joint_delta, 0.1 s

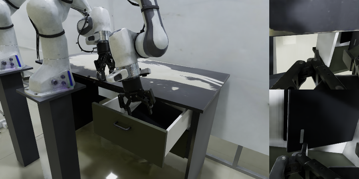R joints -51 30 -18 -137 137 174 -39, 77 -672 279, 5 -30 -95, 28 -91 30, 86. L joints -30 48 -44 -109 21 158 97, 154 -420 373, -26 -34 -91, 10 -94 32, 48. Camera -475 -1017 665, 76 52 -39, 57 -82 3

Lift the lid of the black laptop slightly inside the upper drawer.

R459569528589443557527501 L434549536566507504484501
